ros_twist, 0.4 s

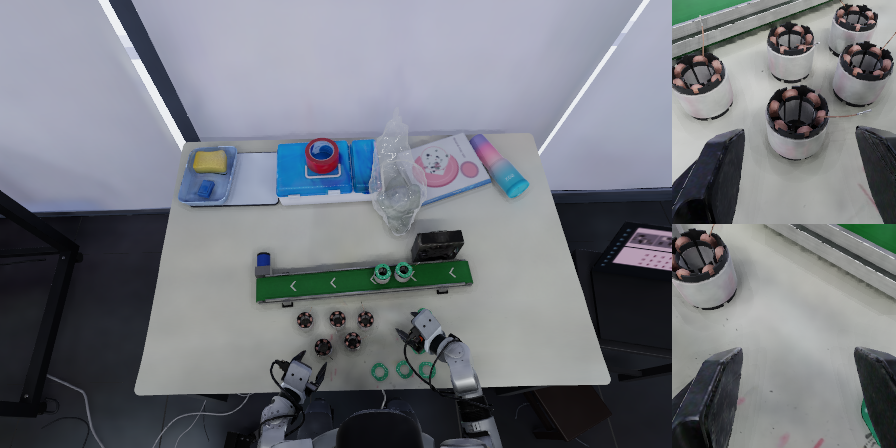R 300 -114 51, 60 56 -57, 68 -73 0, 54. L 207 122 67, 79 -44 -42, -48 -88 1, 53. Camera 51 51 1084, 46 1 -89, 0 -100 -2

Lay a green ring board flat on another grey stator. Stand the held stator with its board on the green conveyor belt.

right_twist: {linear: {x: -0.213, y: 0.066, z: -0.035}, angular: {x: -0.22, y: 0.21, z: 0.51}}
right_gripper: {position: 0.054}
left_twist: {linear: {x: 0.000, y: 0.000, z: 0.000}, angular: {x: 0.00, y: 0.00, z: 0.00}}
left_gripper: {position: 0.054}
